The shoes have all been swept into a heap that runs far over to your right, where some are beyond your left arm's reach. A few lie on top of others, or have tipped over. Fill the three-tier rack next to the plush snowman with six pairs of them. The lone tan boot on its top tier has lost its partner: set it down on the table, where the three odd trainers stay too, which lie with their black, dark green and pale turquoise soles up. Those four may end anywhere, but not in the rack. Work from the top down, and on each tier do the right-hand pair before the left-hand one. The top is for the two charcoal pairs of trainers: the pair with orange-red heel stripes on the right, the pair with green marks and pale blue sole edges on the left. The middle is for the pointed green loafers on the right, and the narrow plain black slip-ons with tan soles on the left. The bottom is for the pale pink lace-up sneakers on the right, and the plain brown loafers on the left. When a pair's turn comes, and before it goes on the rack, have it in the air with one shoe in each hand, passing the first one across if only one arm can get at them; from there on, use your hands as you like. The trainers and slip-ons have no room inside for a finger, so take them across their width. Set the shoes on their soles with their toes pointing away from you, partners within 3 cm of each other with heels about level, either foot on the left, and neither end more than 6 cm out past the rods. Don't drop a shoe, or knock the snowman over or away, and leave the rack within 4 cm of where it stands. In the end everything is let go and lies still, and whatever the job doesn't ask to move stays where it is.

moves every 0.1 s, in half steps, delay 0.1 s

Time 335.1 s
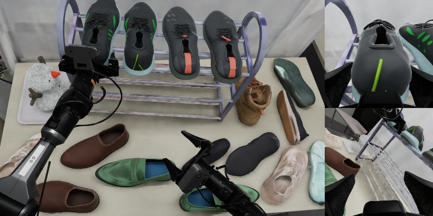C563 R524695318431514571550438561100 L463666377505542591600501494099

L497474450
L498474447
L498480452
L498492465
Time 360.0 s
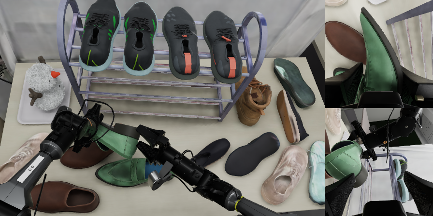C563 R497689323417506556497400507099 L459717337511595529540469586062

R509538509524492459500
R507538510522492460500
R505538509523490461500
R504532512522490464500
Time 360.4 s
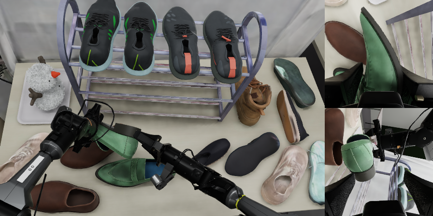C563 R499695323416518552474404491099 L459717337511595529540469586062

R502520513517494476500
R499516512514494479500
R498516510512494480500
R498516510514494479500
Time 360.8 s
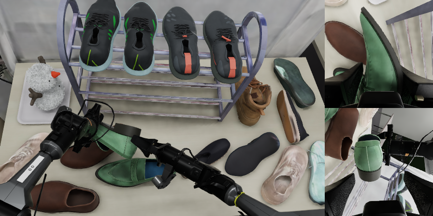C563 R498698323416524548462410479099 L459717337511595529540469586062

R498512510510496484500
R499512512511498486500
R499514512510496484500
R499514512512496483500
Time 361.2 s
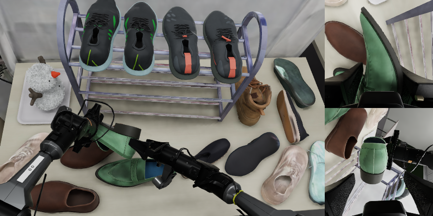C563 R498701323416528546455416470099 L459717337511595529540469586062

R501508511506498490500
R501504511
R502500513
R501498511
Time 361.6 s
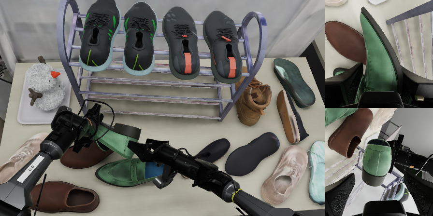C563 R497702323416531545452419466099 L459717337511595529540469586062

R501496511
R503496510
R503498510
R503502505
